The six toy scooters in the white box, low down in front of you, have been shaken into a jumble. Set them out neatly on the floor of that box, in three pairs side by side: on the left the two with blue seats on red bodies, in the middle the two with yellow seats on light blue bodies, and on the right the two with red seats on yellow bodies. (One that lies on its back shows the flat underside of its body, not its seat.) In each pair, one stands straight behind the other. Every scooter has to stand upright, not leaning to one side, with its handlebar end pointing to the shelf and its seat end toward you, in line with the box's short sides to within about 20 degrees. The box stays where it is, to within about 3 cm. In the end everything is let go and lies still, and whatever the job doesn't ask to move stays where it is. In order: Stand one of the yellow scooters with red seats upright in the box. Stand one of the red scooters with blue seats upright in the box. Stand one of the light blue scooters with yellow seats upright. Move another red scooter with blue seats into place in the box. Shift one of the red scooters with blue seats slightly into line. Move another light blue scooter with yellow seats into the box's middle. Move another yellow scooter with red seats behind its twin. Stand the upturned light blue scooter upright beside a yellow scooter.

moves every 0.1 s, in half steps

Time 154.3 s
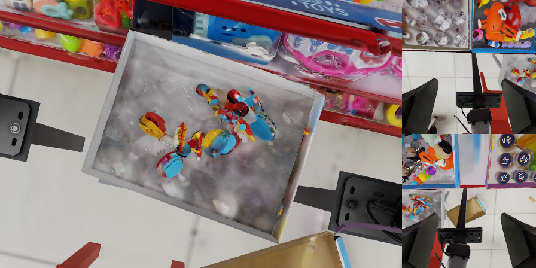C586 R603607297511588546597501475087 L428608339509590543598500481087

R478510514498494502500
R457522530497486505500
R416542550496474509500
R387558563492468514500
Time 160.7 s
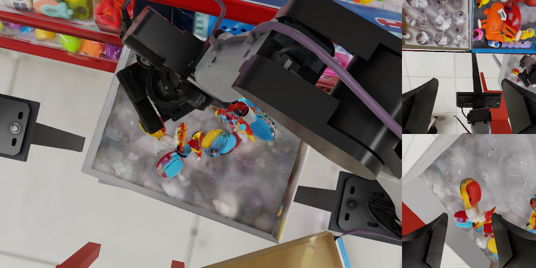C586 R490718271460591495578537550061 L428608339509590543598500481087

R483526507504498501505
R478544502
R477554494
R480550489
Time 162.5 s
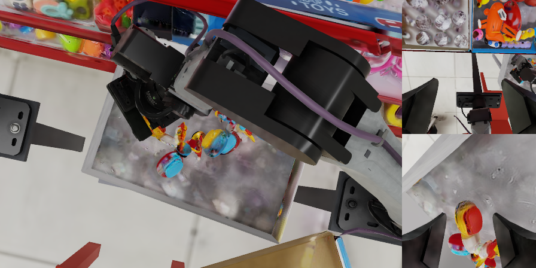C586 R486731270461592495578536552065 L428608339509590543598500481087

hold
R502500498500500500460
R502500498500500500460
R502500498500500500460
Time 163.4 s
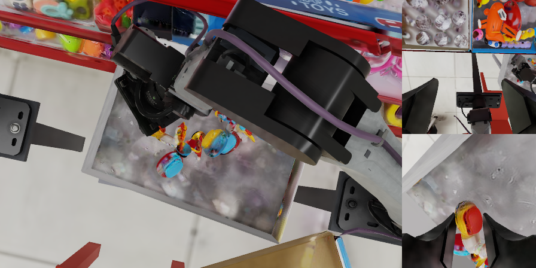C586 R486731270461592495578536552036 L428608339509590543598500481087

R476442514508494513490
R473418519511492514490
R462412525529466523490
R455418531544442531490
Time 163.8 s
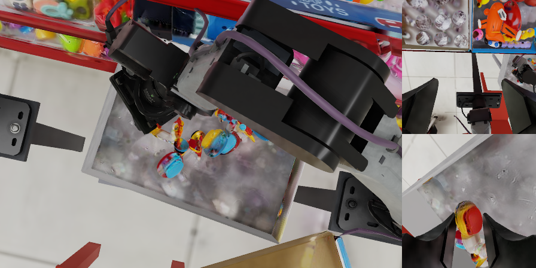C586 R484725271456590498572537558036 L428608339509590543598500481087

R462438525558420530490
R468452524566410527490
R464450527574402529490
R457442534581400532490
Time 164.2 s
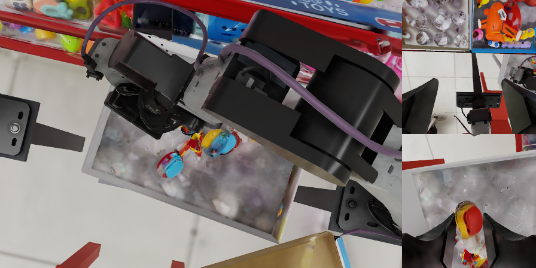C586 R484723272449586501538522590036 L428608339509590543598500481087

R452438537585398533490
R448436538590398535490
R448436536589402533490
R451438533587406531490
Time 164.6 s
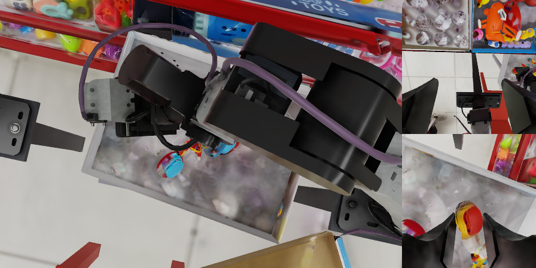C586 R483722275441580504492489599036 L428608339509590543598500481087

R471454519564422519490
R493474505546438508490
R492476501527458505490
R486474501518472507490
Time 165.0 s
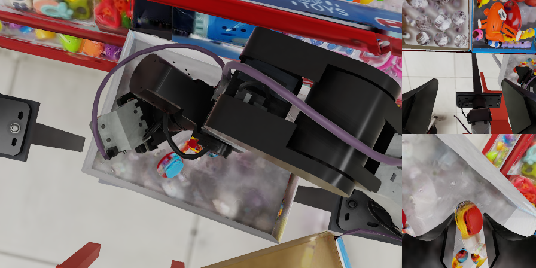C586 R485722276440580504467471590036 L428608339509590543598500481087

R476470504510482510490
R476470502506488511490
R478470502504490511490
R478470502504490509490
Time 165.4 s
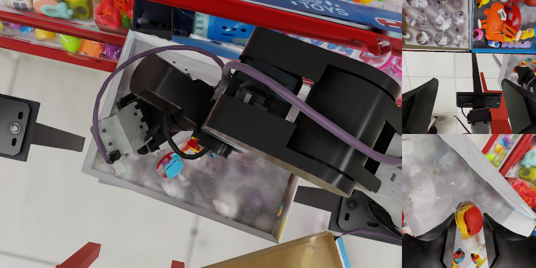C586 R484722276439580503463469588036 L428608339509590543598500481087

R478472504504492509490
R481474506504496509490
R487482504503498506490
R494492503
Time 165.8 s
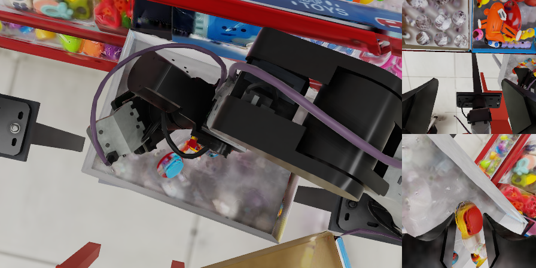C586 R482719276436577502462466586036 L428608339509590543598500481087

hold
hold
hold
R492504503503502506490
R485506509508502513490
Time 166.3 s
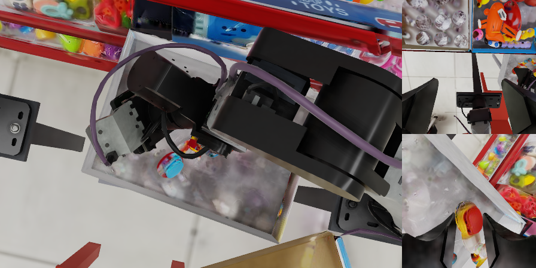C586 R481718277435576503462464585036 L428608339509590543598500481087

R489520506511502514490
R498542500508502511490
R511564494
R521574490501502496490
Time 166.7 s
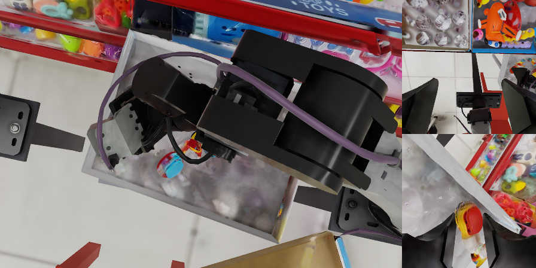C586 R479720277429571505465458584036 L428608339509590543598500481087

R517566493
R514560497499502494490
R512552500499502494490
R511546502499504494490
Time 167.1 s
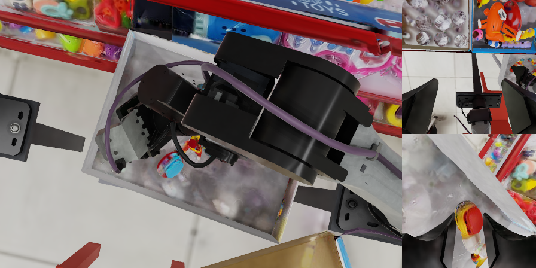C586 R481726275431572504463460584036 L428608339509590543598500481087

R507536503
R509532503
R507528503
R507528503
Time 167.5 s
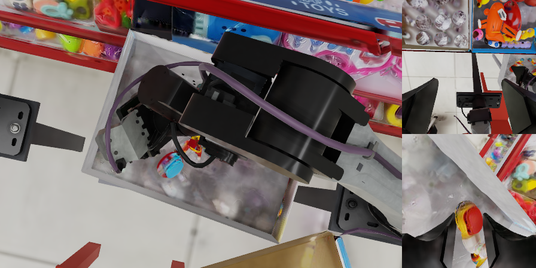C586 R480727276431572504464460584036 L428608339509590543598500481087

R509530503
R509530503501502494490
R511524502501502494490
R507514503
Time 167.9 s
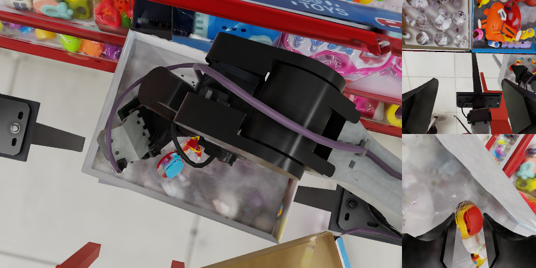C586 R481730275432573504463460584036 L428608339509590543598500481087

R503506504
R502504502
R504504499
R504504497
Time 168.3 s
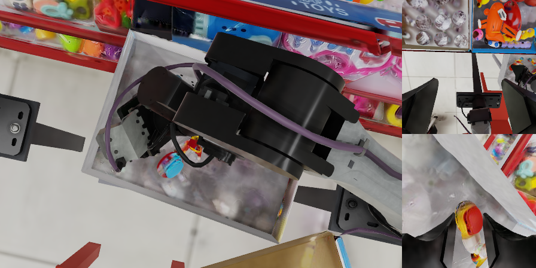C586 R481730276432573506464460584036 L428608339509590543598500481087

R504504497
R504504497
R504504497
R504504497
R504504497
R504504497
R504504497
R504504499498500500519
R504504499498500500519
R504502497498500500517
R505504495
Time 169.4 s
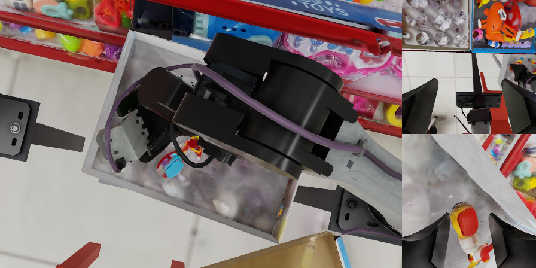C586 R481730276431572506464458583053 L428608339509590543598500481087

R508504497
R506504497
R506504497
R496482499501502504500
R486460503506502511500
R497446492504500509500
R503432483501498508500
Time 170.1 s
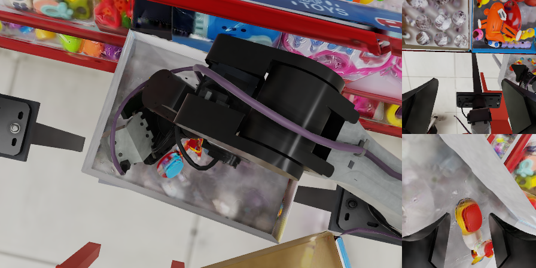C586 R484730275432573506463459584053 L428608339509590543598500481087

R497432484500494502500
R484436491498490498500
R482448493495484493500
R490460492492482487500
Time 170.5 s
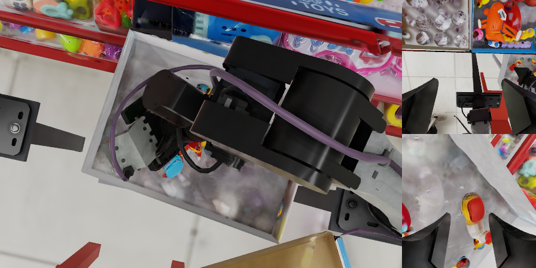C586 R485725272436576501458464583053 L428608339509590543598500481087

R487460496491478485500
R484458501491478485500
R483454505489476486500
R486456511487476484500
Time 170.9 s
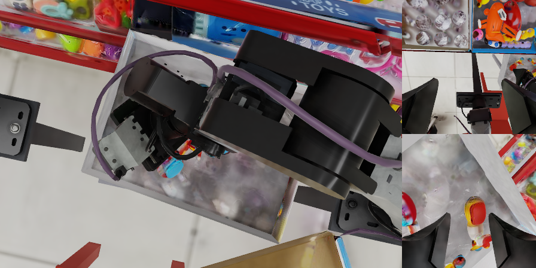C586 R483724271444582490447474581053 L428608339509590543598500481087

R488458512487478484500
R490458512485478484500
R499462506485484484500
R507466505487488482500
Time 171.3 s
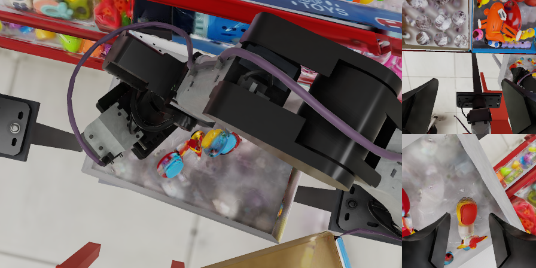C586 R481721273451585480439483577053 L428608339509590543598500481087

R514472499489492486500
R512476498492494491500
R506476499495496497500
R499474504
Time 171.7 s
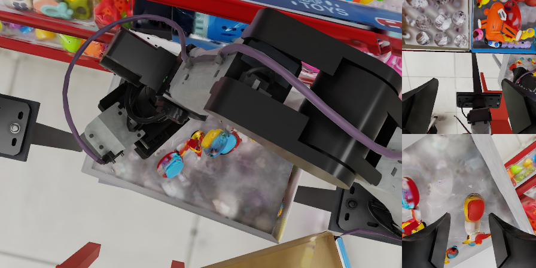C586 R484722272458587476436490577053 L428608339509590543598500481087

R491472508
R490472510
R488472510501500506500
R486474511503500506500
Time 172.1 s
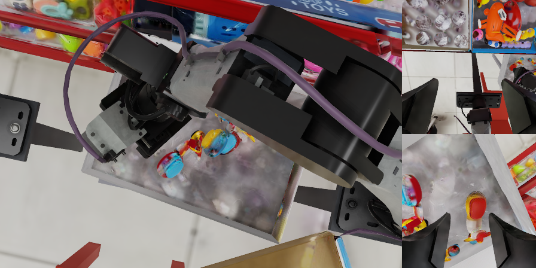C586 R484720272458587475436491576053 L428608339509590543598500481087

R485478509503500506500
R491486506
R496496501
hold
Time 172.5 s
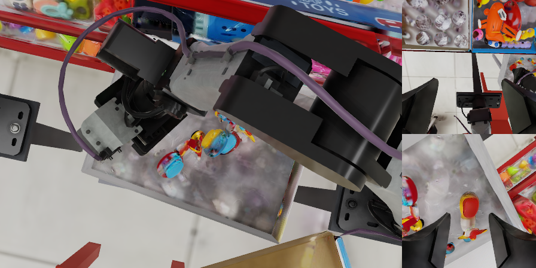C586 R483718273456587476436489576053 L428608339509590543598500481087

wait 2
R499514506502500502506
R496528513503498504506
R494548513
R494570513
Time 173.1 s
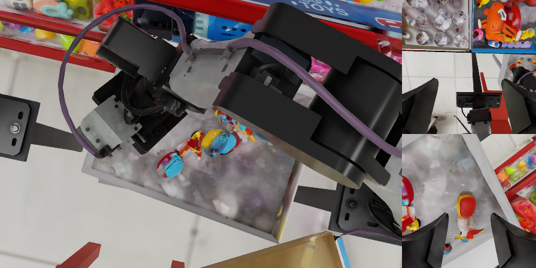C586 R482719275455586476436488576059 L428608339509590543598500481087

R499584506502500498500
R504584501
R504566501500500498500
R502552502
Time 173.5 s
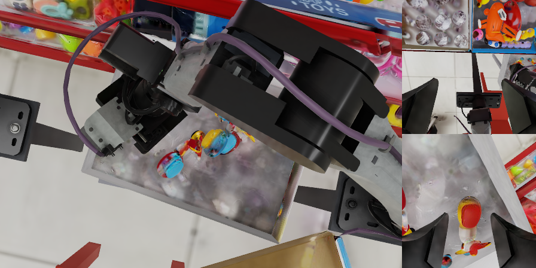C586 R482727275457587475436490576059 L428608339509590543598500481087

R502540502
R504536501
R504534499
R506534499
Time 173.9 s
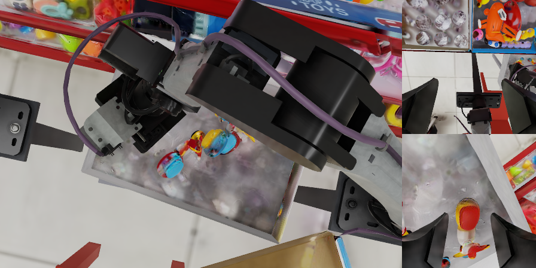C586 R482728275457587476436489576059 L428608339509590543598500481087

R506534499
R506532499
R508528499
R504514501
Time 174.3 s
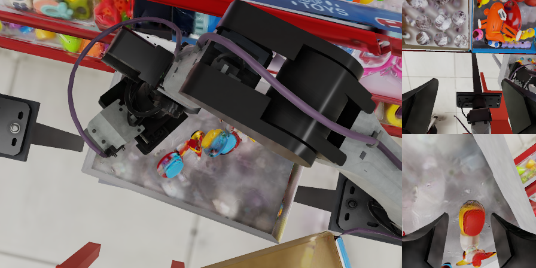C586 R483732274457587475435490576059 L428608339509590543598500481087

R498504502
hold
hold
hold
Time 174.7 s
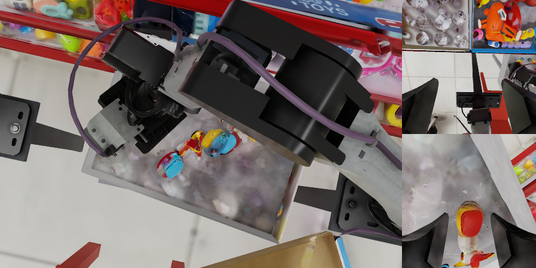C586 R482732275456587476436489576059 L428608339509590543598500481087

R504502499
R504502499
R504502499
R504502499
R504502499
R504502499
R504502499500500498460
R504502499500500498460
R504500499500500498460
